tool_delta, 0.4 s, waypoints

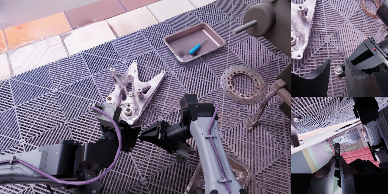R -7 607 186, -77 62 -13, -17 -40 -90, 8. L -36 562 204, 52 31 80, 83 -39 -39, 25. Camera 804, 0 87 49, 100 0 0

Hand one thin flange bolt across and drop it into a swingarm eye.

R490505496500495497492 L490504498497494501499
